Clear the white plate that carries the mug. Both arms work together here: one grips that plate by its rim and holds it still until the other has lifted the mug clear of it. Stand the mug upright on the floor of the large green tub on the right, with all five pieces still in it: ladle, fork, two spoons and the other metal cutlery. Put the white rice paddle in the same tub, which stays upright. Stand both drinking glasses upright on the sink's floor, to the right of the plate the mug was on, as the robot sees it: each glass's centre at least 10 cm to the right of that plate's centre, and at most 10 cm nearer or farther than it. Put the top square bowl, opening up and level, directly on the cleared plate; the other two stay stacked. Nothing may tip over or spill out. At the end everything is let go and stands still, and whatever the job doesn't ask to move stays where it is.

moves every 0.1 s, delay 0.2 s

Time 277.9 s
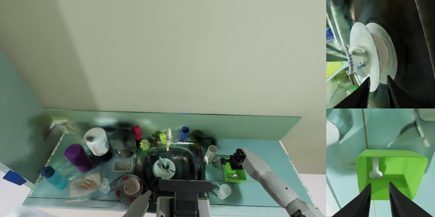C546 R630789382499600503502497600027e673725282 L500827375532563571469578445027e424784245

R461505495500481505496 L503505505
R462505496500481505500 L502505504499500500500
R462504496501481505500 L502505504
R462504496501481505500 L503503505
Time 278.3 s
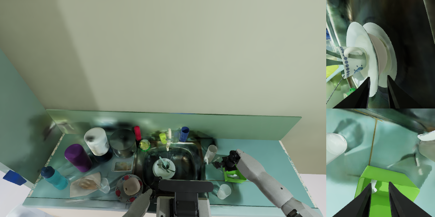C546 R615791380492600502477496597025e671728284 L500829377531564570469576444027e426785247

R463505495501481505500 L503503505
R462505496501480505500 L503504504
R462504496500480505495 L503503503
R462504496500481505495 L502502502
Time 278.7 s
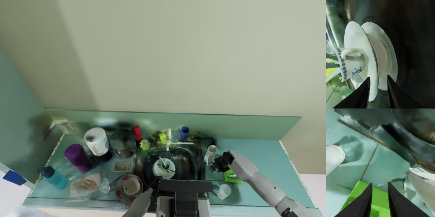C546 R601792378484599500452493587024e668734288 L501831379531565570468576443027e427786249

R462504499501482505500e487512517 L502500501500500500486
R463506501501483504500e486512519 L501500500500500500486
R463505507501485504500 L501500500500500500482
R463505511501486504500 L501500500500500500489
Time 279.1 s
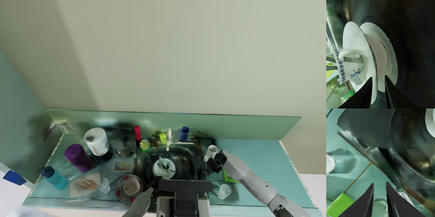C546 R586795376478597494431489572019e663739293 L501832379531565569468576443015e427787250

R463508512501487504500 L500501499
R463511511501488503500 L500502498
R464511512500488503500e477511525 L500502498
R464510513500488503500e477507527
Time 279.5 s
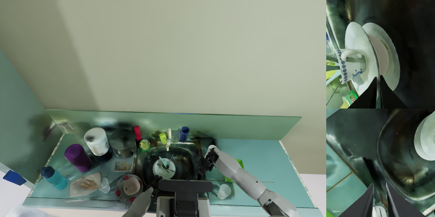C546 R573797380475596491420484557019e655745302 L502831380531564570469577444005e427787250

R466506517501489503500
R465505517502489504500
R464508514501489504500
R464512511500489503500
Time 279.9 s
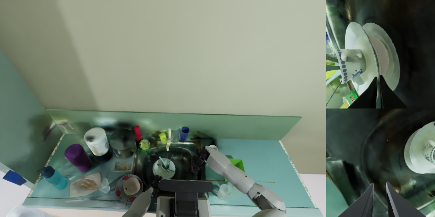C546 R560801385473595487412481544019e646750311 L502831380531564570469577444005e427787250

R464511512500488503500e473503525
R463509513501488503500e473500526
R465505516501489503500
R465505516501490504500
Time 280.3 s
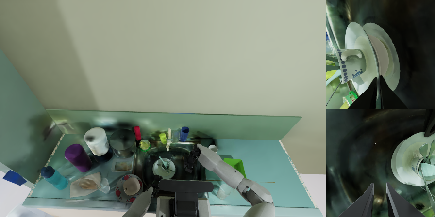C546 R545807390472594481406477527019e635753321 L502831380531564570469577444005e427787250

R468509511501492503500
R471511508500493502500e477499517
R476511505500495501500e482496516
R482507508500497500500
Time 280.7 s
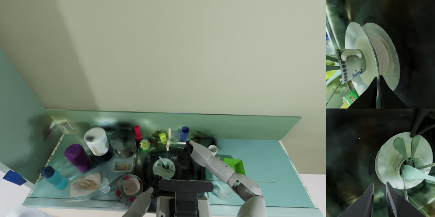C546 R534808395470593480405473517019e626754328 L502831380531564570469577444005e427787250

R485502509
R487504507501498500500
R488506503
R489507501
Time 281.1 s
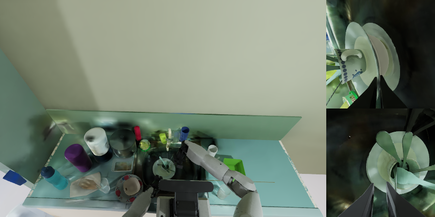C546 R527811398470593479405472513019e620753332 L502831380531564570469577444005e427787250

R491507500e495496506
R492506501e496495507
R497502502
R495500504
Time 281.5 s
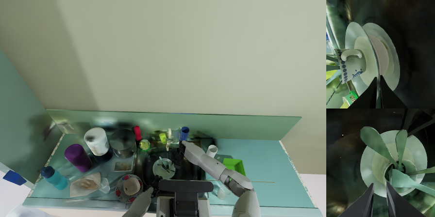C546 R524814398470593478405472512019e617754334 L502831380531564570469577444005e427787250

R494502502
R492504501
R493504501
R496503501e499495504
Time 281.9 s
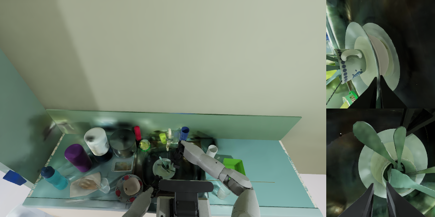C546 R523815399470593478405472512019e616753335 L502831380531564570469577444005e427787250

R498502500e501495504
R501500502
R501499502
hold
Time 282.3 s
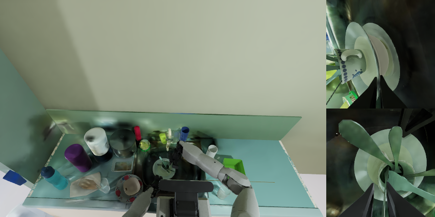C546 R521816399471593478404473511019e614752336 L502831380531564570469577444005e427787250

hold
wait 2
R500503500
R500505500
R499509500500500501500
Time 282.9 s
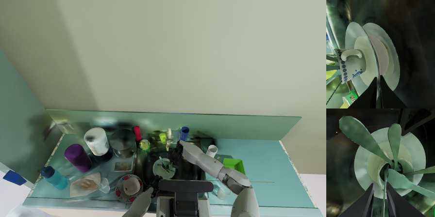C546 R521815400470593478405472511019e615752336 L502831380531564570469577444005e427787250

R497512499
R497516497501500501500
R494519495e497502500
R494517494e497500501
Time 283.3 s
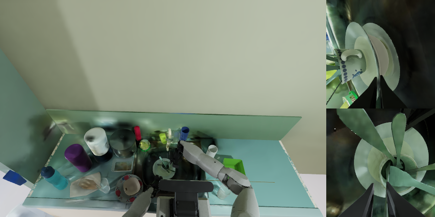C546 R522818401469593480405471513019e614752336 L502831380531564570469577444005e427787250

R496512497
R495503501
R496502500
R497502499500500500481
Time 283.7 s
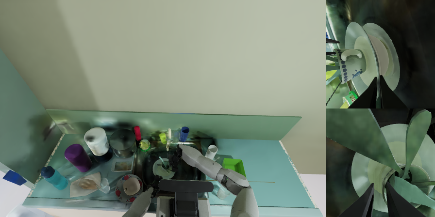C546 R520825399469593479405471512019e613754336 L502831380531564570469576444005e427787250

R498501500500500500481
R498500500500500500494e500496503
R498500500500500500495e500496503
R499500500500500500495
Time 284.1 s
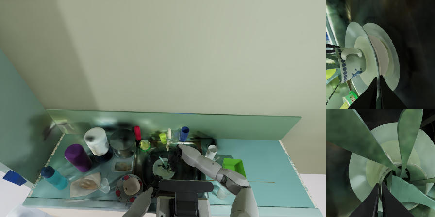C546 R519825399468593480405470512005e613754336 L502831380531564570469576444005e427787250

R499500500500500500495
R499498500
R499496499
R500490498
R502485498
R503474496
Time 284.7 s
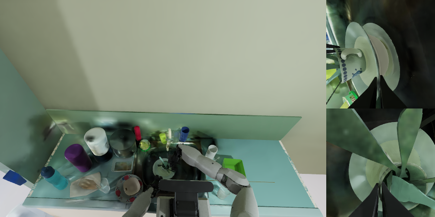C546 R520825399470593480405472512005e614753336 L502831380531564570469576444005e427787250

R504465497
R505460498e520480505
R506460499e520479505
R505470499
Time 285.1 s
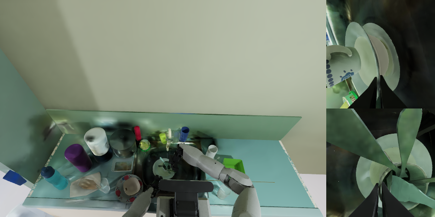C546 R521817395471593478405473513005e618750336 L502831380531564570469576444005e427787250

R503479499
R501490499
R497493499
R496494501
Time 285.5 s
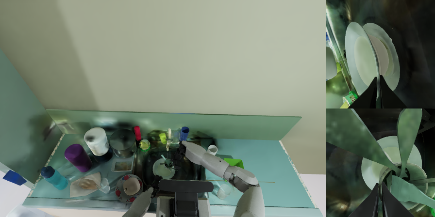C546 R524808395471593480405473513005e623745337 L502831380531564570469576444005e427787250

R496494501
R496494501
R496494501
R497495501
R498497500
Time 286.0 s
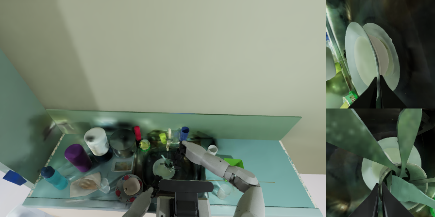C546 R524808395470593479405472513005e623745337 L502831380531564570469576444005e427787250

hold
hold
hold
hold
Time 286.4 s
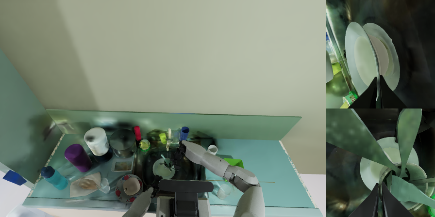C546 R524807395470593480405472512005e624745337 L502831380531564570469576444005e427787250

R505498498500502500495 L500499500500500500514
R509496496500504499495 L500499500500500500510
R519492492499509499495 L500499501501500500515
R529490491498513498495 L501495503502500499508
R536490487498514497495 L500494501501500499505
R539491486498515497495 L499493499
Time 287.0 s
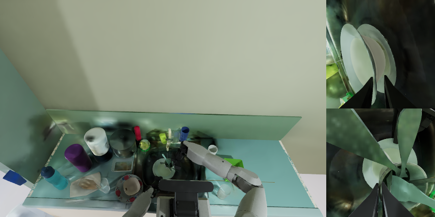C546 R526803393468593482406472521005e628744335 L502832379531566569468575442019e427787250

R537490485498515497495 L497490494501500500505
R536489485498515497495 L494487491501500500505
R536489486498514497495 L488484486500497498508
R535488485498514498495 L483482484499495496506
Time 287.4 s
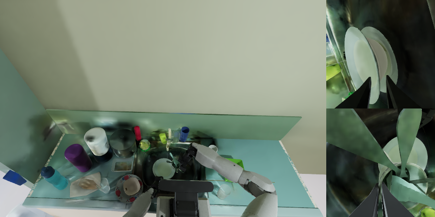C546 R539798388468594486412475541005e641740326 L503830377532565569469576443025e427786248

R536489485498515497495 L480480482497492493508
R537489485498515497495e528492471 L478480481496490491506
R537489485498515497495e527491470 L475478482495489490508
R535490484498515498495 L475479482495488489505
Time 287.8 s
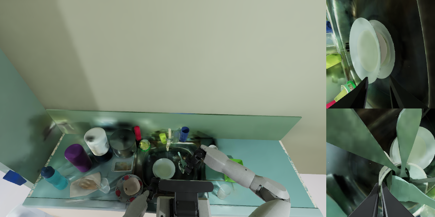C546 R552792382468594491422479559005e652736317 L496822372531565570480576438034e423783240

R536493482497515497495 L475479482495488489507
R537490485498516497495 L476479482495488488505
R538490490498517498495 L478479482495488488507
R538492491498518498495 L478479482495487488505
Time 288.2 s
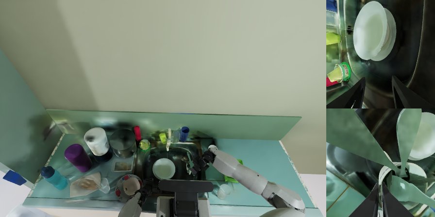C546 R564787376469595495436482575005e661731306 L484814365529566570502572431042e422779229

R537498495499520498495 L478479482495487488508
R535501498499520498495 L477479482495487488506
R533503500499520499495 L477480483495487488507
R532504501499520499495 L476480483495487488505
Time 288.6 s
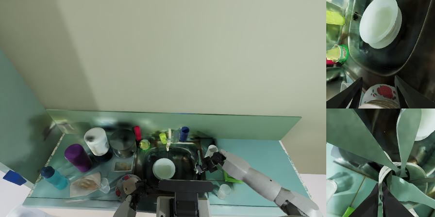C546 R578783375470595504461484591005e670723295 L473804358528566570530563428052e426775217

R532503501499520499495 L474482485495488489507
R533503501499520498495 L472483486496489490505
R532503501499520499495 L469486489496490491506
R531503501499519499495 L468489490496490492505
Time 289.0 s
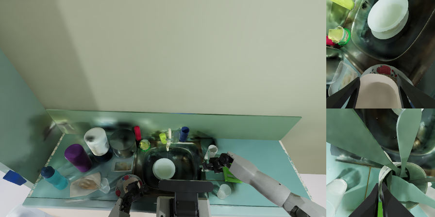C546 R588783376471595511485485598005e674718288 L463798353527567569548553430059e431773209

R532503501499519499495 L467491492497491493506
R533503501499520499495 L467492493497492493500
R533503502499520498495 L466493493497492493505
R534504502499520498495e505493484 L465494494497491493500e514505499
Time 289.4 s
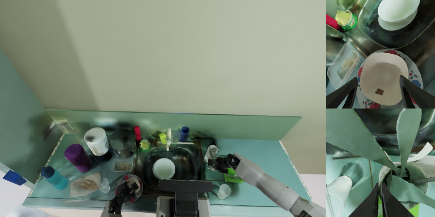C546 R599783377475595518513485598005e676714282 L450794349526568569562542434066e434772205

R533504505500520499495 L464495494497491493506e515506502
R535506507500521499495 L466494495497491492505
R536510504497521499495 L466492496498492493506
R535506511499520499495 L464492497498492494500
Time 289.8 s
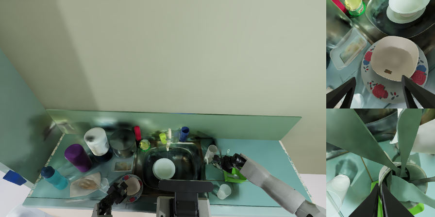C546 R610782380481595526540484590005e678711277 L435792346526569568573531440072e438772204

R533502515500519499495 L464492496498492493505e504508510
R533504513499518499495 L465493496497492493500e504509511
R527505509499515499495 L466492497498491493506
R521502508500512499495 L467492497498492494500
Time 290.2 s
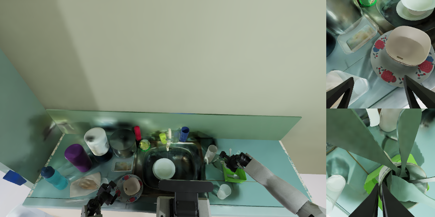C546 R622784384489595528564485575005e679710276 L421789344526570567582521447078e438774206

R519496511501511499495 L468493497498493494505
R523493517502513499495e502483506 L470494497498494495500
R528501518502515498495e501485509 L475494499499495496500
R532511518501518498495e500490510 L478494501499495497500e495505511
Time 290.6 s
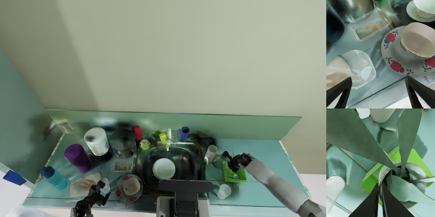C546 R626787384491596527572488569005e679708276 L408787341525570567589511455084e437776209

R530524516501517499495e498496512 L483496502499496497505e497505511
R528534516502516498495e497502513 L485497503499496497505
R522538514502511498495e496506514 L487499503499497498500
R510533509501504499495 L488499504500498498500
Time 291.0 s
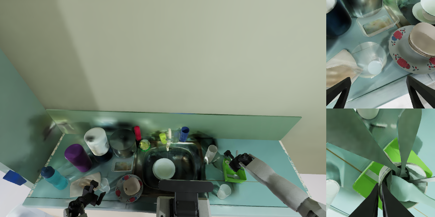C546 R632791387496596528579486559005e679706278 L401786341525570566592505460088e435777212

R500522505 L491499505500498499500
R499517505 L492499505500498499500
R501519500 L494501506
R503519498 L495502507500498500500
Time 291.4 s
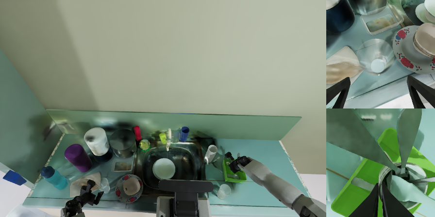C546 R636802390498596529583485553005e677709282 L397787341526571566593501463089e434777214

R502516498 L498502507
R502513499 L501502506
R502510500 L499500504
R502510500 L497499503
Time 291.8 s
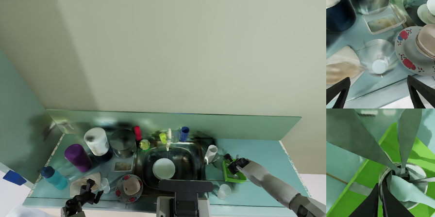C546 R636808389498596529583486553005e677711284 L396788343526571566593500464089e433778215

R503508499 L498498502e504505506
R503508498 L498498502e505505506
R503508499 L499497503
R503509499 L499498502
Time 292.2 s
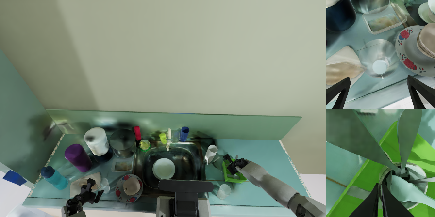C546 R635811389498596529583486553005e676712284 L396789343525571566593501464089e434779216

R502509499
R502506499
R503504499
R503503499
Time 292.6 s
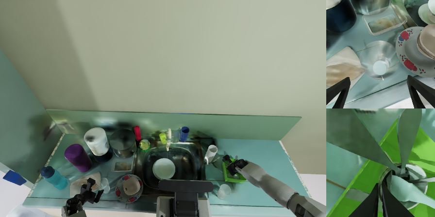C546 R635813389498596529583485553005e676713285 L396788344525571566593501464089e434779217

R503503499
R503503499
R503503499
R502503498
R501502498
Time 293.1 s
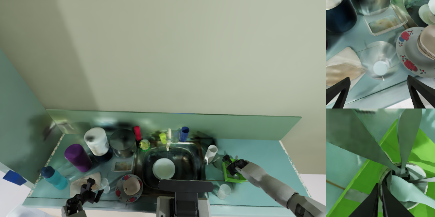C546 R636813390498596530583485553005e676713285 L396788344525571566593501464089e434779217

R501501499
hold
R500501499500500500514 L501503502
R500501499500500500507 L502505504
R500501500500500500511 L505510509
R500501499499500501505 L507514513
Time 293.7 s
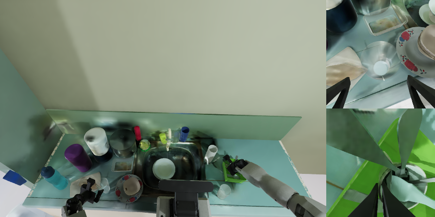C546 R636813390499595530583484553010e676713285 L396789344524571566594501465089e434780218

R500498498 L509518517
R500495498 L508519518
R499490496 L506517517
R500485494 L505514514
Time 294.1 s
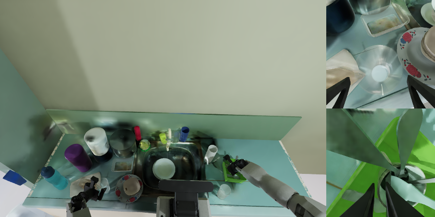C546 R636813390498595530583485553017e676712284 L399794349524571566594501465089e436782221

R500475492 L503509510
R500467491 L502506506e506505508
R498463488 L501503503500501500480e506504506
R497464485 L502501502501501499480
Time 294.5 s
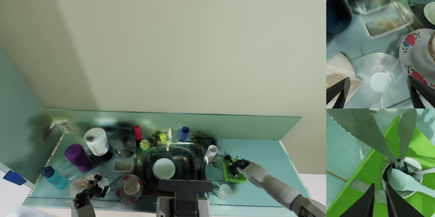C546 R636805386499596529583485554017e678709280 L400800354524571566594501465089e437784225

R498473487 L501500501501500500490
R496478482502498503508 L501501500500500500460
R494479475503496505508 L502501500500500499460
R496485479502497504505 L501500500500500500460
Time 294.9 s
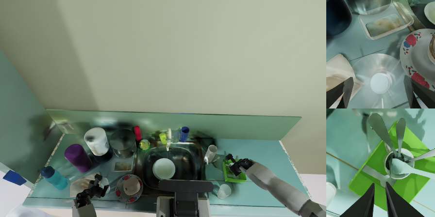C546 R634794381497595531583485554020e680703273 L401800355524570567593501465079e439785226

R500491477503497505515 L500497500
R494495472504495508514 L500495500
R491497461504493510520 L501483500
R496501458504494508514 L501471500
